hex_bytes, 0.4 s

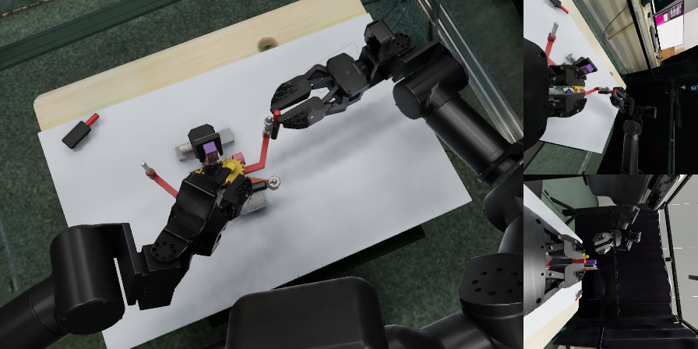R 42 847 361, -86 -6 -50, -50 3 86, 12. L -43 832 237, 36 59 72, 89 2 -46, 15. Camera 1046, 1 96 28, 100 -1 0

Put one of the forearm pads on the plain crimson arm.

7F88047FA800800800BB4800800800800800800CF6
